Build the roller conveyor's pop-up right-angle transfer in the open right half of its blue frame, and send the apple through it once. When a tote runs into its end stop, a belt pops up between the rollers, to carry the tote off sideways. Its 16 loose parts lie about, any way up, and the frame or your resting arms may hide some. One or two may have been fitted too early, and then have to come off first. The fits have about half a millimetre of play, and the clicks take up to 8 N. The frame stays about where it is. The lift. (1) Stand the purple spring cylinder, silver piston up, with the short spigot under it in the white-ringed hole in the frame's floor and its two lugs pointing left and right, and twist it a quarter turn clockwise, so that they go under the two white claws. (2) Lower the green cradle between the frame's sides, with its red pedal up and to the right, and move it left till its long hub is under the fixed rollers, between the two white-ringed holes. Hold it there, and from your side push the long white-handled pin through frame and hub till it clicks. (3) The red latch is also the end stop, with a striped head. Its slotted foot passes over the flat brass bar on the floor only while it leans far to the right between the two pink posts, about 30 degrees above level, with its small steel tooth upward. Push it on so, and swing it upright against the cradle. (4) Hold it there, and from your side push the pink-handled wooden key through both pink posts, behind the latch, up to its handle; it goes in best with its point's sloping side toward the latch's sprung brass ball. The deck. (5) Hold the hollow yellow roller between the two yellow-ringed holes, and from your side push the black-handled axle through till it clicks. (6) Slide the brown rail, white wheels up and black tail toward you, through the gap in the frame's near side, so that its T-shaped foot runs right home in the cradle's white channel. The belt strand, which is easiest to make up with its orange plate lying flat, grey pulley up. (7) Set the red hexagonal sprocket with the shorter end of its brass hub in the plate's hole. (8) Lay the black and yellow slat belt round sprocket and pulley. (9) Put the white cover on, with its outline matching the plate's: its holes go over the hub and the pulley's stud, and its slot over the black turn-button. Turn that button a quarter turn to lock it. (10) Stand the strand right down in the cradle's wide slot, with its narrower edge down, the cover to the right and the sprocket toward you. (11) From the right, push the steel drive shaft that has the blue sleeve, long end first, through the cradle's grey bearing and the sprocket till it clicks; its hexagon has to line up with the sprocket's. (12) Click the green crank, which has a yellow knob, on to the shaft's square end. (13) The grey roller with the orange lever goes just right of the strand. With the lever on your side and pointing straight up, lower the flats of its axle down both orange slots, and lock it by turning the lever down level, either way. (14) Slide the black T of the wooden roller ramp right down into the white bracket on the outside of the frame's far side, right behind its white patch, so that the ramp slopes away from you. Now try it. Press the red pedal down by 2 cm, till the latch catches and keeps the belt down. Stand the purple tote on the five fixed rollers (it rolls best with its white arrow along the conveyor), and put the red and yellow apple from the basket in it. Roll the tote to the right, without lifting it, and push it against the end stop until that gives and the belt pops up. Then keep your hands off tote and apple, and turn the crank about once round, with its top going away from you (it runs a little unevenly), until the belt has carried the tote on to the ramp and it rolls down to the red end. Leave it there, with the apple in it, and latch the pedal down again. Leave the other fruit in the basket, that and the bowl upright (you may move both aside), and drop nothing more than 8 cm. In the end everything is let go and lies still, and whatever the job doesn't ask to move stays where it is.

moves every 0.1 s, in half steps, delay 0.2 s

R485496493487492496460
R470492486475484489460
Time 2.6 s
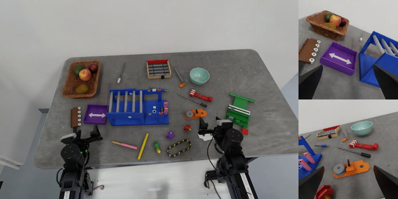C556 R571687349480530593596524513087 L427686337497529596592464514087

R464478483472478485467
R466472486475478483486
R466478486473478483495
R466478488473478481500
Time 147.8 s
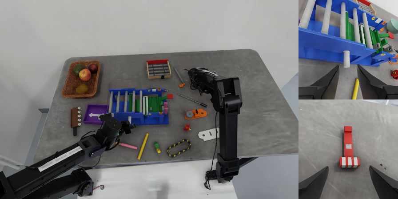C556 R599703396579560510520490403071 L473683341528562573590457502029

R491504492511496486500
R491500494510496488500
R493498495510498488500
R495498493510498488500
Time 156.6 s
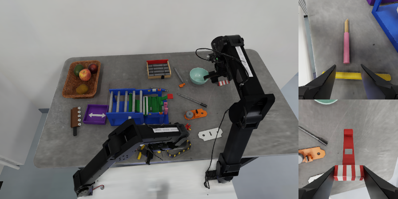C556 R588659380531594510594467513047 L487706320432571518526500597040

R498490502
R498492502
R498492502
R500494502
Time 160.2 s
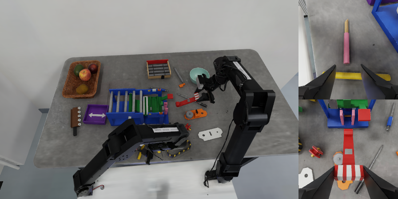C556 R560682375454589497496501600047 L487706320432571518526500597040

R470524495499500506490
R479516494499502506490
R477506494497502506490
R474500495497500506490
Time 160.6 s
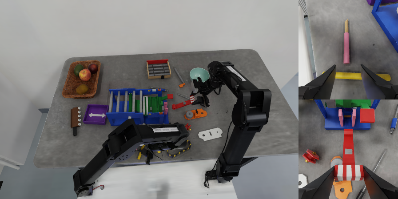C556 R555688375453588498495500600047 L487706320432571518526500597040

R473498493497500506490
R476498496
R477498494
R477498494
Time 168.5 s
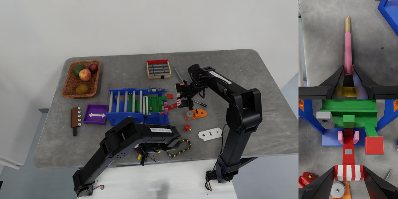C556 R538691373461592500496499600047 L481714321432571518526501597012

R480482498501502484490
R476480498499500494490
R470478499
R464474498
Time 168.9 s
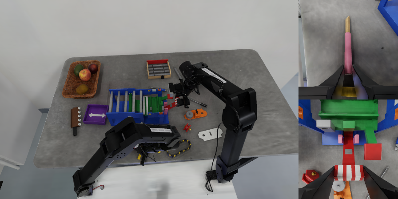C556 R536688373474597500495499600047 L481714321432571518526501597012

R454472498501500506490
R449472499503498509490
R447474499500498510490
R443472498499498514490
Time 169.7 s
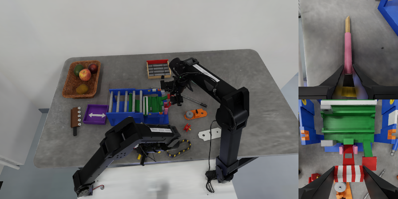C556 R529683373480598500497499600048 L481714321432571518526501597012

R455490500500498512490
R453490500500496512490
R453490500500496512490
R455492500500498512490
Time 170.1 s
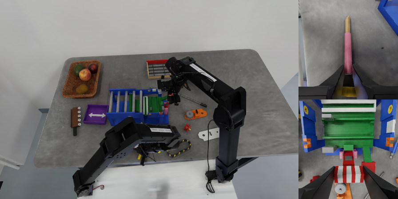C556 R525682373481598500497499600048 L481714321432571518526501597012

R457492500500498510490
R462492499500498510490
R469494501500496510490
R475496502500496510490
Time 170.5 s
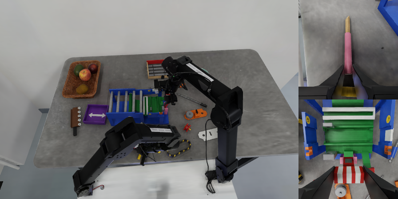C556 R521681372481598500497499600048 L481714321432571518526501597012

R478496500500498510490
R478496500500498510490
R478496500500498510490
R480496500500498510490
R480496500500498510490
R482496501500498510490
R484496501501498508490
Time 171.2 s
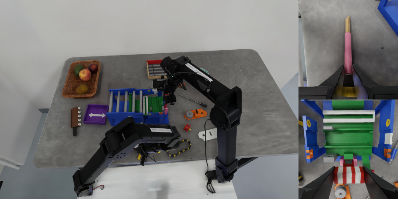C556 R520681372481598500496499600048 L481714321432571518526501597012

R490498500
R492498501
R494498501
hold
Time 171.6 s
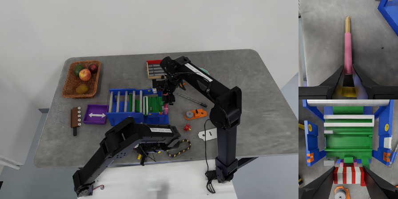C556 R518681372477597500496499600048 L481714321432571518526501597012

hold
hold
hold
hold
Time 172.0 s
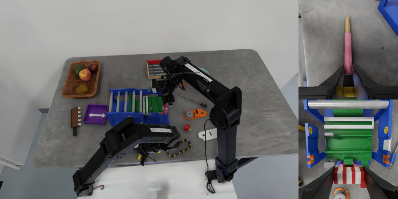C556 R518681372476597500496499600048 L481714321432571518526501597012

hold
L500476500
L500452500
L510448500495510495490
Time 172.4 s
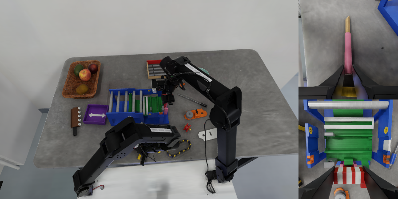C556 R518681372476597500496499600048 L481714321432571518526501597012

L521462498489522492490
L531478495484532489490
L537484497482538487490
L541484497482540485490
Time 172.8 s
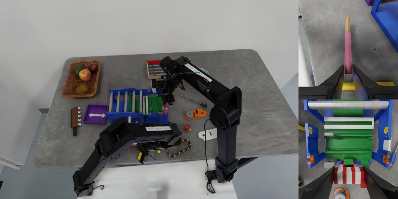C556 R518681372476597500496499600048 L483706321436574520533503594012

L541484495484542485490
L540484495486542485490
L541484495486544485490
L541482495488544488490
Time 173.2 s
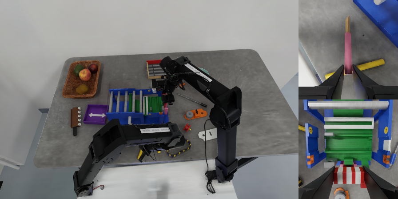C556 R518681372476597500496499600048 L490702321449582527556507583012

L542482493490544488490
L542480493492544488490
L542478493492546488490
L544476494494546489490
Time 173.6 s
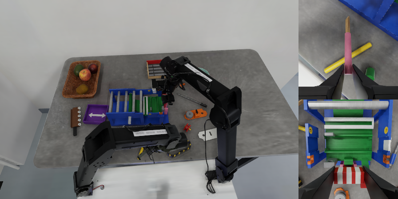C556 R518681372476597500496499600048 L497698320463587533576508564012

L544474494496546487490
L546474494498546487490
L546472494500546488490
L548472492502546488490
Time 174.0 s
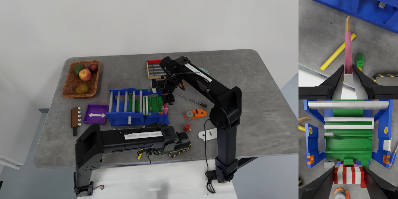C556 R518681372476597500496499600048 L503693319479590538591504540012

L548470492504546487490
L550468493507546485490
L550466493509544485490
L554466495513544484490
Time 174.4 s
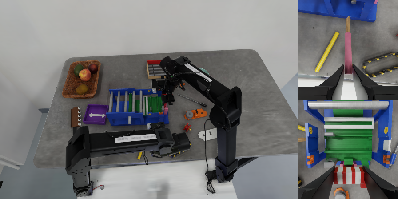C556 R518681372476597500496499600048 L510688317496591542599499513012

L556466496515542482490
L561468501518538477490
L564470505521536473490
L566488518524522466490
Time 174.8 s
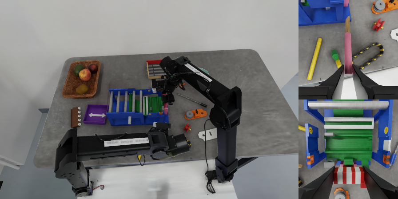C556 R518681372476597500496499600048 L517683315514588546599491487012

L566502526524508458490
L555516534518492455490
L546520539513482452490
L529524542509476453490
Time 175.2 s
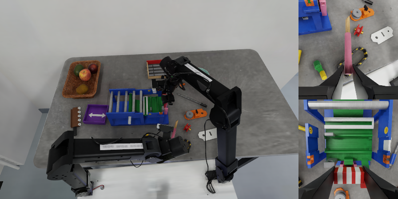C556 R518681372476597500496499600048 L526685317534578552594477474012

L520528538507472452490
L510524536505470452490
L504520535503470452490
L506504525502480464490
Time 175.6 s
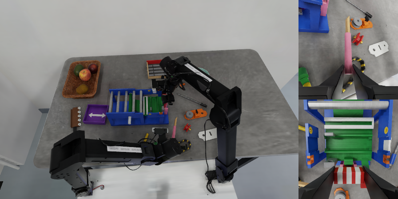C556 R518681372476597500496499600048 L528692323542568560590460483012

L502498521504484468490
L498498520503484470490
L492504521501482472490
L497498516502486476490
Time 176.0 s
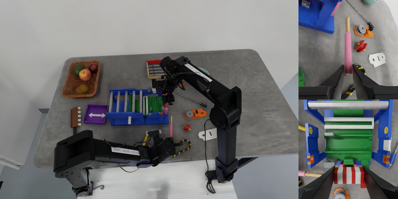C556 R517681372476597500496499600048 L527697327546560565582443494012

L503490517504492480490
L505488519503494484490
L504488521502496486490
L505490517502498488490
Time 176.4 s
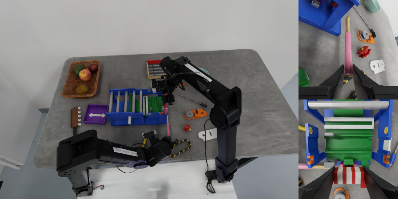C556 R517681372476597500496499600048 L524700329546556569576435501012

L507492516502498488490
L508492514502500490490
L509490508501500492490
L509488504501502492490
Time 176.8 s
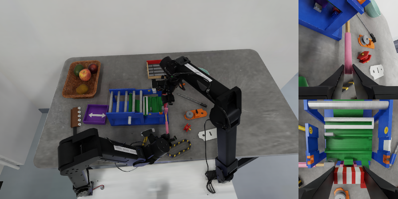C556 R518681372476597500496499600048 L523700333546554571574433504012

L512488502503502492490
L512488502503502492490
L510488502503500492490
L508488501503500494490
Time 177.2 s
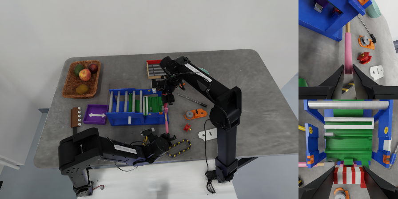C556 R518681372476597500496499600048 L523700333546554571573432504012

L506492501
L504494501
L504496501
hold
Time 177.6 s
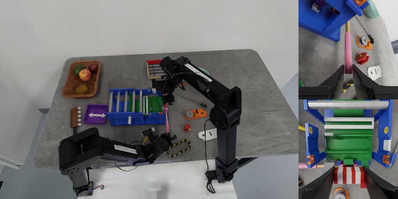C556 R518681372476597500496499600048 L524699334547552571572430503012

hold
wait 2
L502496502502498500490
L501492506504496499490
L501494504
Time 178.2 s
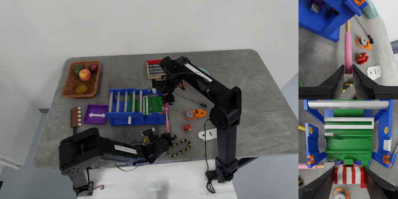C556 R518681372476597500496499600048 L524699334547552571572430503012

L502496502
hold
hold
hold
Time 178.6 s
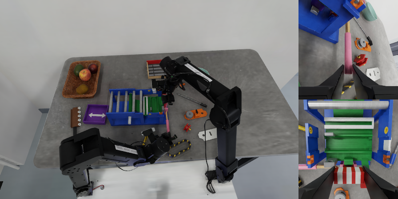C556 R518681372476597500496499600048 L524698334546550573571430503012

hold
L499500504500502502490
L499500506
L500500512
L500500512
L500502512
L499504514
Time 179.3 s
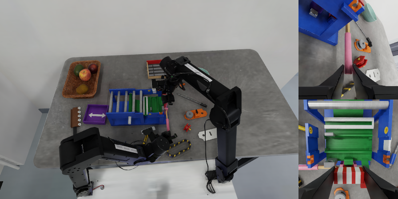C556 R518681372476597500496499600048 L524698336546550573572430502012

L499502514
L500500500
L500500500500500500490
hold
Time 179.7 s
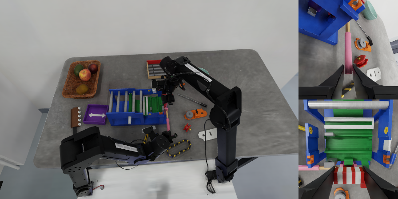C556 R518681372476597500496499600048 L525698336547551572572431501012

hold
L498498498
L497498495500496500490
L497498495
L496502497
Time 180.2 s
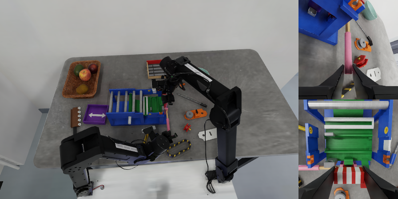C556 R518681372476597500496499600048 L525698336547551572572431501012

hold
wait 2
L498498500
L498498502
L499498504
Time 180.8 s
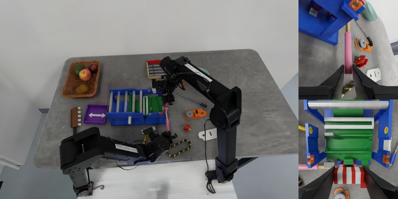C556 R518681372476597500496499600048 L524698336546551573572431502012

L499498504
hold
hold
L500502502
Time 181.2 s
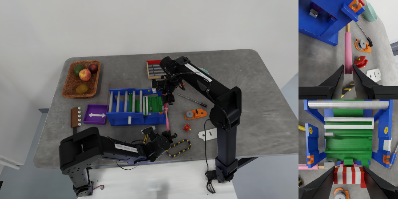C556 R518681372476597500496499600048 L524698336546551573572431503012

L500504502
L502506500
L502506500
L500506502
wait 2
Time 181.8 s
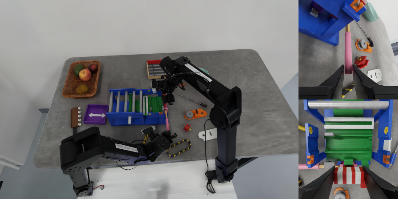C556 R518681372476597500496499600048 L524698336546551573573431503012

L500500502
L500498502
hold
L500496502
L500494502
L500496502
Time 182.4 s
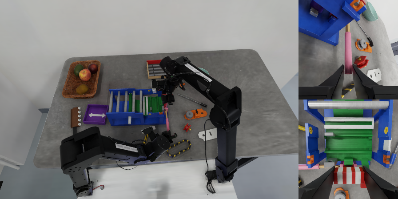C556 R518681372476597500496499600048 L524698336546551573572431503012

hold
L499498504
L499498506
L499498508
L500498512
L499498514
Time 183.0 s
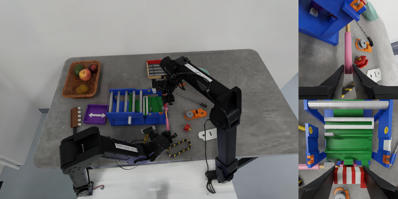C556 R518681372476597500496499600048 L524698336546551572572431503012

L500500500500500500490
L500500500
hold
hold
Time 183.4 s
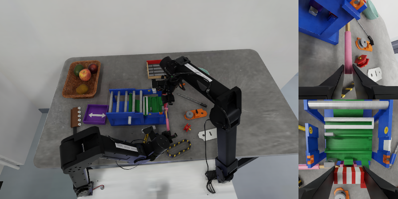C556 R518681372476597500496499600048 L524699336547552571573431502012

L498496498
L497492493502496498490
L497494493
L499500494
L499504496
L499504496
L499502496
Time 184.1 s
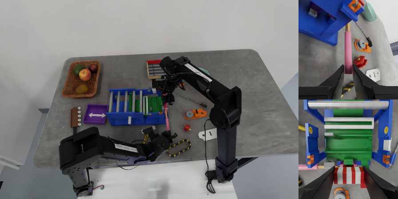C556 R518681372476597500496499600048 L524698336546551573572431502012

L499504496
L498504498
L498502498
L498502502
L495502503
L495502503
L495500503
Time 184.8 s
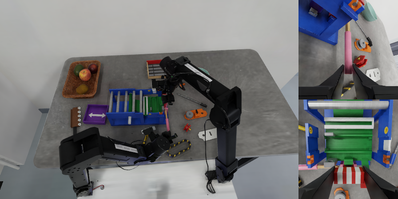C556 R518681372476597500496499600048 L524698336546551573572431503012

hold
L502498502
L506498501
L506498501
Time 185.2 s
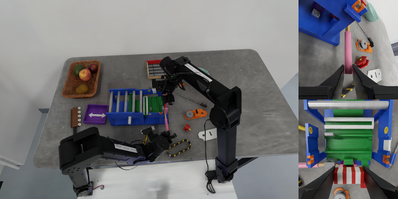C556 R518681372476597500496499600048 L523698336545551573572431503012

L508498501
L510496502
L510496502
L508496501
L506496501
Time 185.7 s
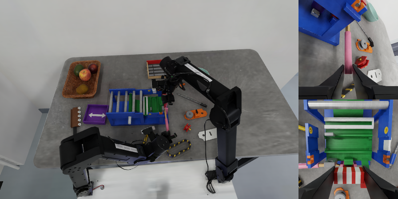C556 R518681372476597500496499600048 L524698336545551573572431503012

L504498501
L502498500
L500496502
L498498502
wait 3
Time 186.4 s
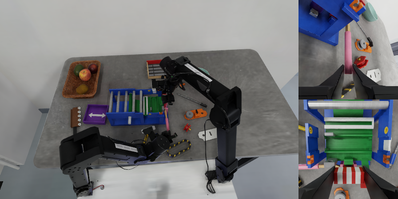C556 R518681372476597500496499600048 L524698336546551573572431503012

L499498504
L501498506
L501500508
L500498510
L499498514
L500500500
L500500500500500500490
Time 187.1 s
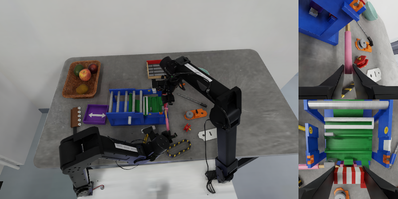C556 R518681372476597500496499600048 L524698336547552572572431502012

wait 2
L499498506
L500498512
L499498516502498498490
L500496520
L500500500500500500490
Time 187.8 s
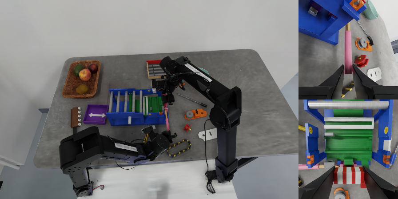C556 R518681372476597500496499600048 L524699336547552571573431502012

L500500500
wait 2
L499500496
L500498490
L500500490
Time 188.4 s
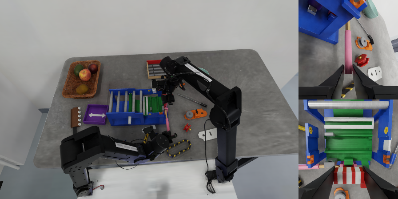C556 R518681372476597500496499600048 L525699336548552570573431501012

L501502494
L499502496
L499502496
L501502496
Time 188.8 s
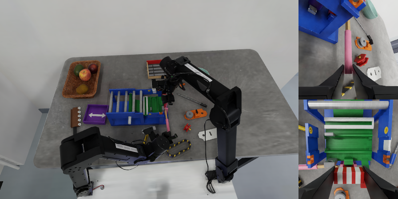C556 R518681372476597500496499600048 L525699335548552571572431502012

L501504496
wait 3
L498496500
L498492500502496498490
L498492500
L500494500
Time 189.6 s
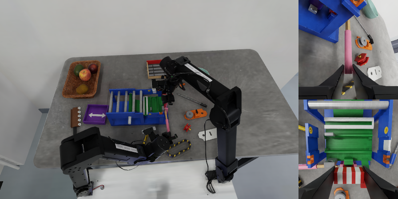C556 R518681372476597500496499600048 L525699335547552571573431502012

L502496502
hold
L502496500
L502496500
